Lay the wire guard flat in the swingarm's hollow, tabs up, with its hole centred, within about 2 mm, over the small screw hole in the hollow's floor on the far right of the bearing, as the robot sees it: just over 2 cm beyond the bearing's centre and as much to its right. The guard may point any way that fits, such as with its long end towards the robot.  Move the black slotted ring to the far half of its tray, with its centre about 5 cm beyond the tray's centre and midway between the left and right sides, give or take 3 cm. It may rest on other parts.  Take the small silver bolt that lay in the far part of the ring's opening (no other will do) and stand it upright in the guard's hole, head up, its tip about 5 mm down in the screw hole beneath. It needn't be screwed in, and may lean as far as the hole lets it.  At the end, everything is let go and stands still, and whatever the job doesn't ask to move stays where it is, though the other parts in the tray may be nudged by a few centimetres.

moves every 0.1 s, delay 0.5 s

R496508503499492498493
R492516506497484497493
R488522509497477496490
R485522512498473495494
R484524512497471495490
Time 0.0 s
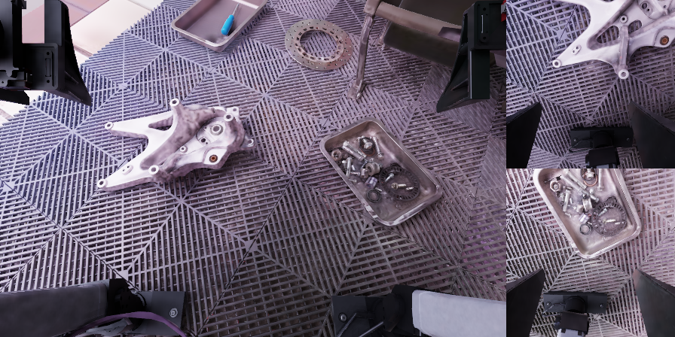C564 R575567305500589546600500501085 L428565309499587549600502499087

R484524512497471495493
R485525513497471496490
R484524513497470496493
R484524513497470496490
R483525513497470496493
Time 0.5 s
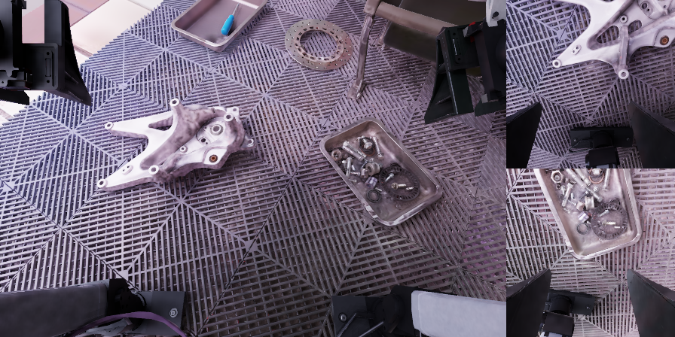C564 R572575307494591541597496523072 L428565309499587549600502499087

R484525512497470496490
R484525512497470496493
R484525513497470496490
R483525513497470497493
R483526512497470497490
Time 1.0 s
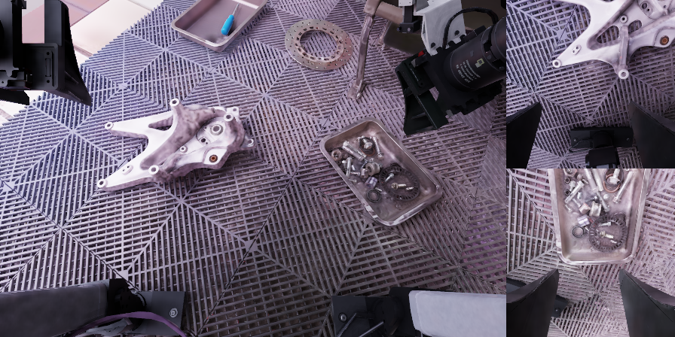C564 R567586311487594531582493557054 L428565309499587549600502499087

R483526512497470497493
R483526512497470497490
R483526513497470497493
R484526512497470497490
R484527512497470496493
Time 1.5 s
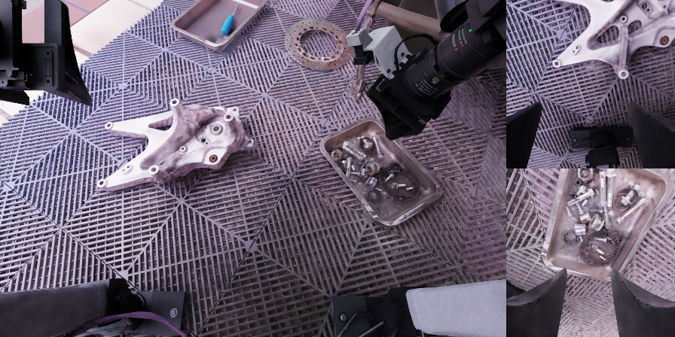C564 R563595315484597521560493580040 L428565309499587549600502499087

R484527512497470496490
R485527512497470496493
R487526512497470495490
R489525512497470495493
R489525514498471495494
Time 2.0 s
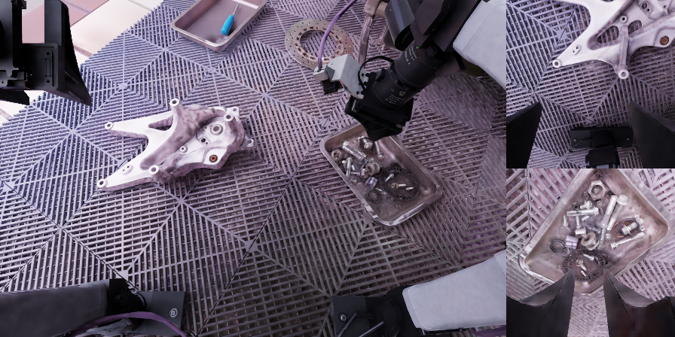C564 R559605318484598509529496595024 L428565309499587549600502499087

R490524516499474496500
R491519515500479497500
R493515515501483498500
R494512516502487499500
R495510516502489500500
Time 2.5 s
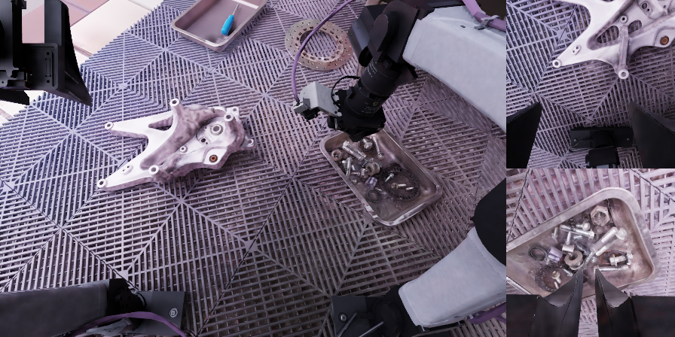C564 R554615322487599498495502600010 L428565309499587549600502499087

R495508515502490500500
R494506515502491500500
R494504516503492500500
R494504516503493500500
R494504516504493500500
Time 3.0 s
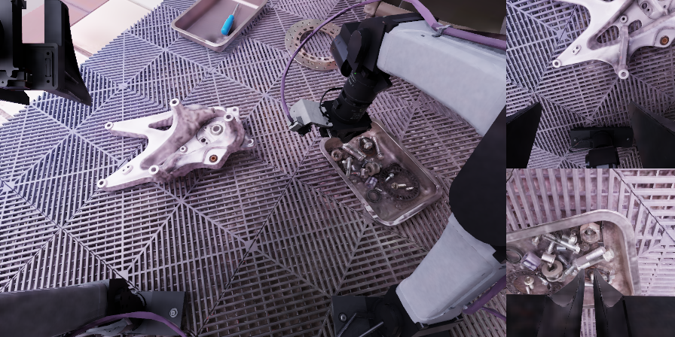C564 R553623326490599493477504597008 L428565309499587549600502499087

R494502514504494500500
R495500512503495500500
R495499510502496500500
R495499510502496500500
R495498509502497500500
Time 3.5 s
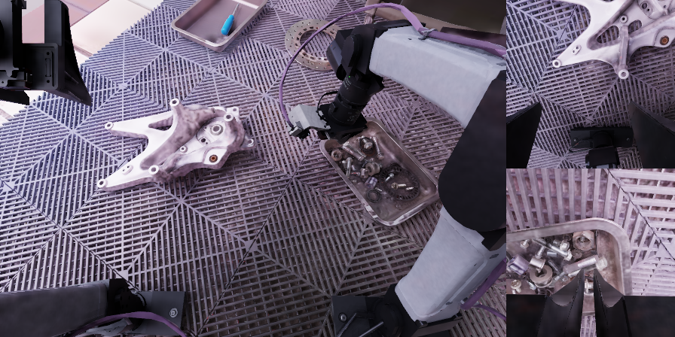C564 R552626328490599492471504596008 L428565309499587549600502499087

R496497509503497500500
R497498506502498500500
R498499504
R499499503
hold
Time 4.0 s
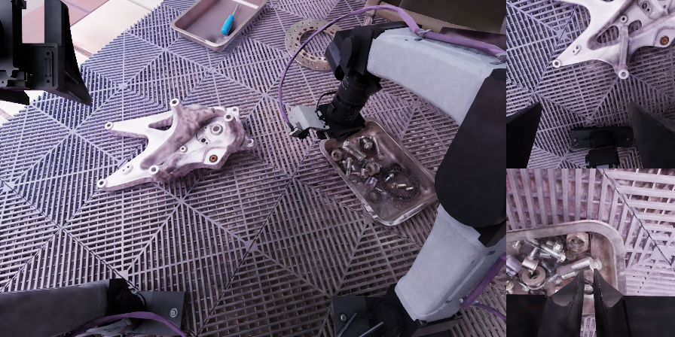C564 R552626329490599493469503595008 L428565309499587549600502499087

hold
hold
R500503501
R500506502499500500500
R500509501
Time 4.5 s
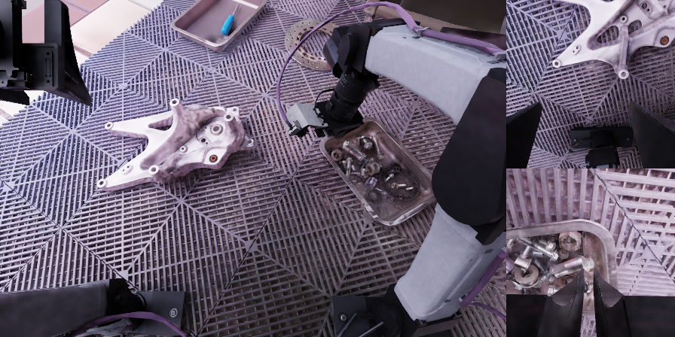C564 R551625330490599494467502594008 L428565309499587549600502499087

R500510500498500499500
R500509499
R501509498498500499500
R501509497497500499500
R501511495496500499500
R501511495496500499500
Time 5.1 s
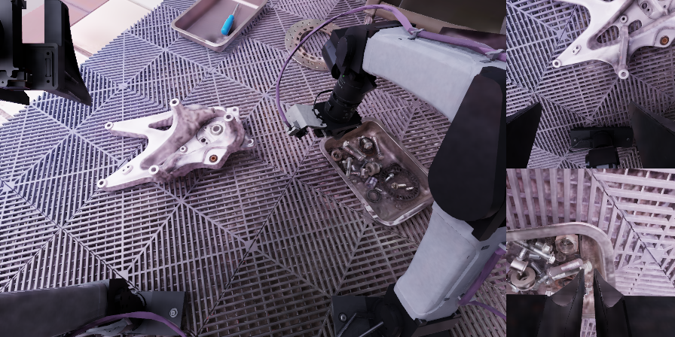C564 R551628331490599493467503594008 L428565309499587549600502499087

R501510495496500499500
R501507496497500500500
R501503497
R501501497
R501500497
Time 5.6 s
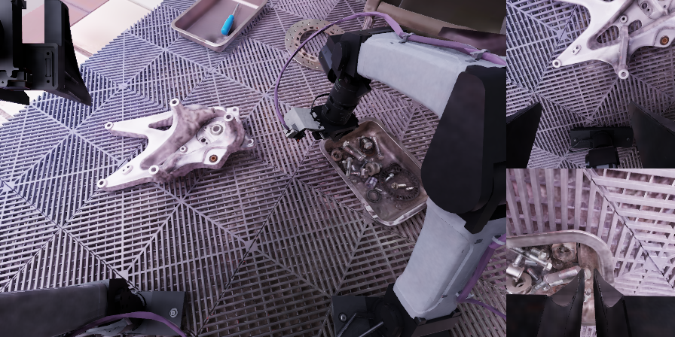C564 R551631331491599491467506594008 L428565309499587549600502499087

R501500497
R501500497
R501500498
R501500498
hold
R501500498
R501500497499501500500
R501500496
R502501495498501499500
R502501494
R502500493497501499500
R502500493497501499500
R502501495
R502501497
R502501497
R501501497
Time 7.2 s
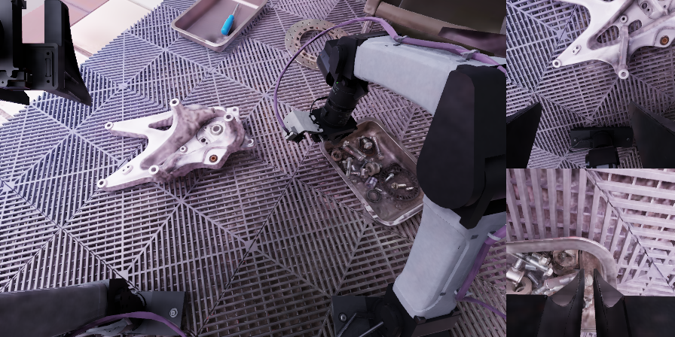C564 R551633330492599489467508594008 L428565309499587549600502499087

R501501497
R501501498
R501501498
hold
hold
hold
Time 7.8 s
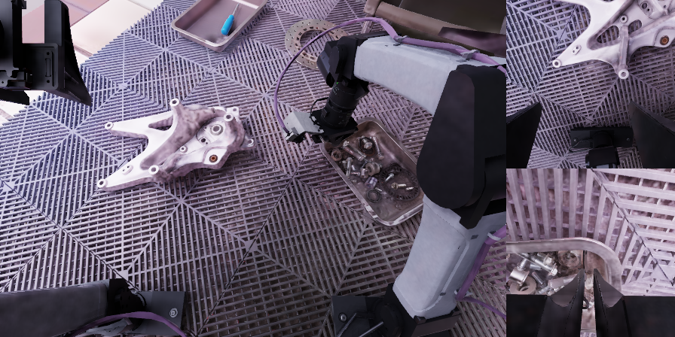C564 R551632330492599487467509594008 L428565309499587549600502499087

hold
R501502499
R501503499
R501505498498500499500
R501506498
R501507498
R501505499
R501505499499500500500
R501506498
R500507498498500500500
R500508498
R500508499498499500500
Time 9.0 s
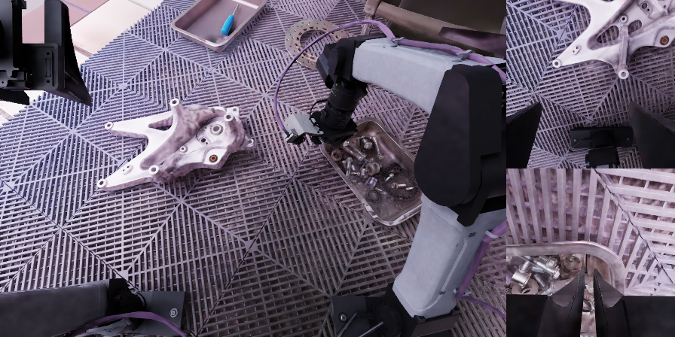C564 R552634329493599485467511594008 L428565309499587549600502499087

R500507499
R499506499498499500500
R499506499
R500507499
R500500500500500500500
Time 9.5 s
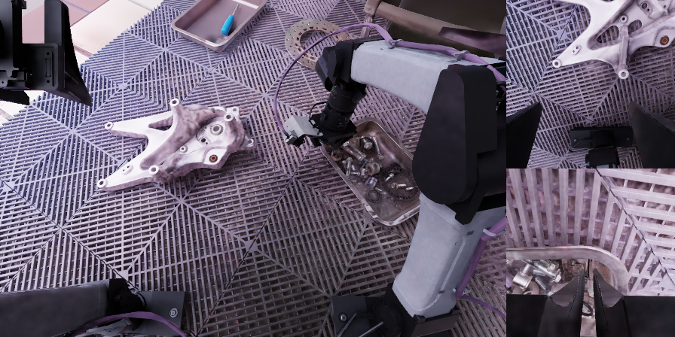C564 R552635328493598483467514593008 L428565309499587549600502499087

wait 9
R500500500500500500492
R500500500500500500492
hold
hold
hold
hold
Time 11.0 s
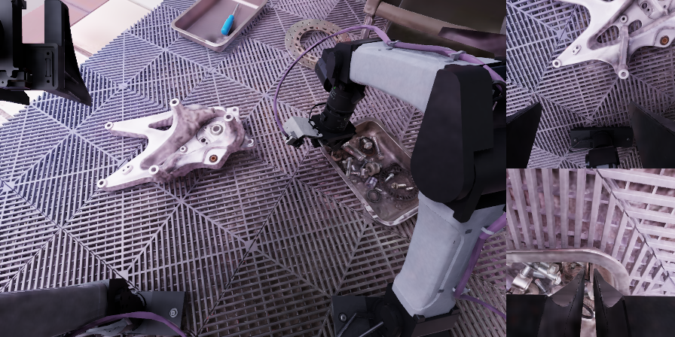C564 R552636328494598483467514593003 L428565309499587549600502499087

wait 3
R501491500
R502481499
R503471500
R502463505503500501498
R500468509505500502498
R500475511507500502498
R500480510507500502498
R500481509506500502498
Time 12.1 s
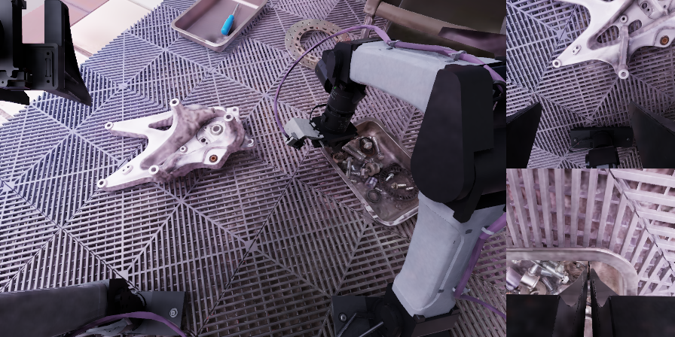C564 R553633325495597478468520593002 L428565309499587549600502499087

R500481508506500502498
R500481509506500502498
R500483507506499502498
R499488505504499501498
R499495502
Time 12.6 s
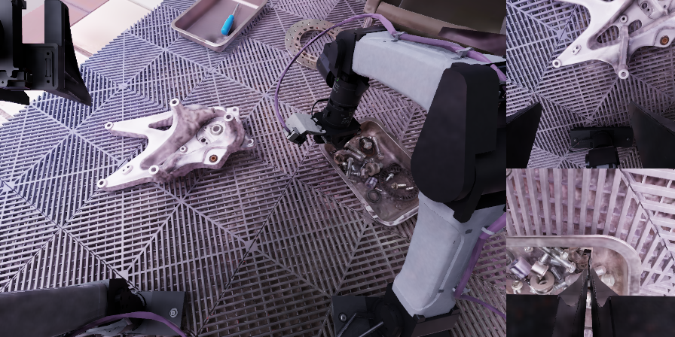C564 R553631325495597477468520593002 L428565309499587549600502499087

hold
R499502499
R499502499
R499502499
R499502499
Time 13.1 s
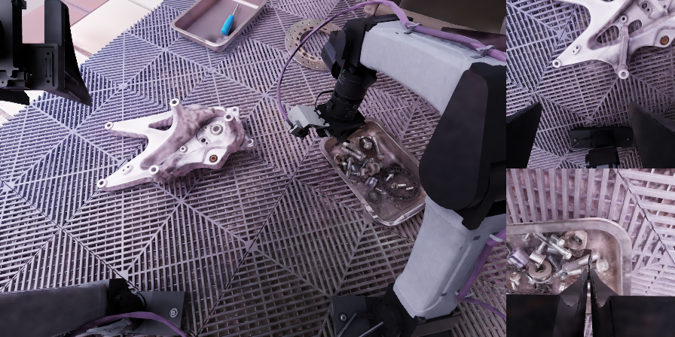C564 R553626328494598483468514594002 L428565309499587549600502499087

R499502499
R500502499
R500502499
R500502499
R500502499
R500502499
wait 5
R495501496496507502498
R491500494492515504498
R487499494490521505498
R484500496490525505498
R484501495490527505498
R484500495489528506498
R485500494488529506499
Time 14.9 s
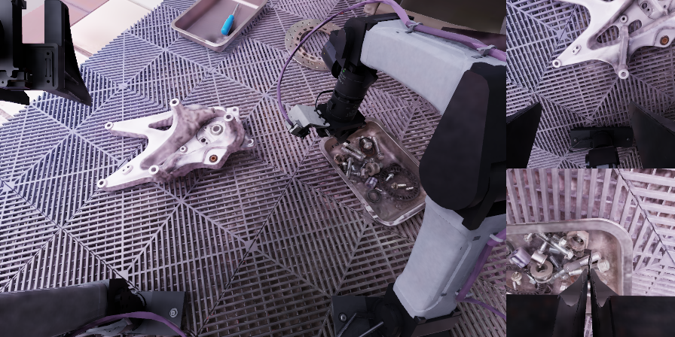C564 R552625326492597479470517594002 L428565309499587549600502499087

R485500495488529506498
R484500495488529505499
R483499494488529505498
R483499494487529506499
R483499494486529506499
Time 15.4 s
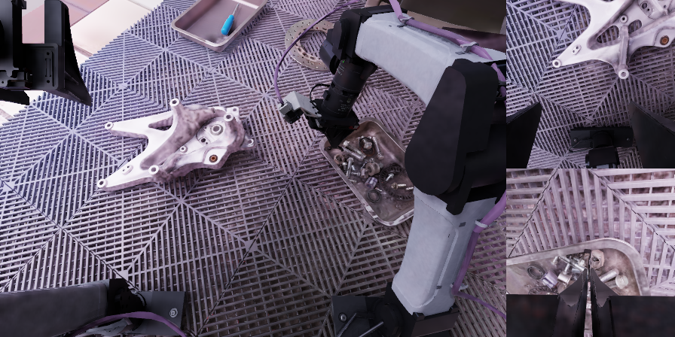C564 R546624322477592470498531595002 L428565309499587549600502499087

R483500493486528506499
R482501493485528506499
R482502491485528506499
R482503490484529506499
R478502487484529506499
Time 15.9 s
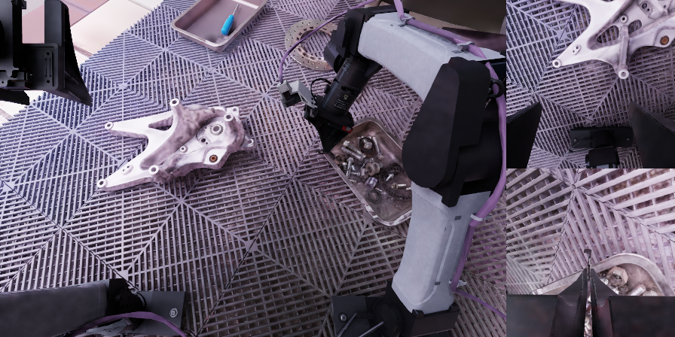C564 R540623319461586468525544586002 L428565309499587549600502499087

R473499485485529507499
R469495483486528507499
R467491483486528507499
R466491483486528507499
R464492481484527507499
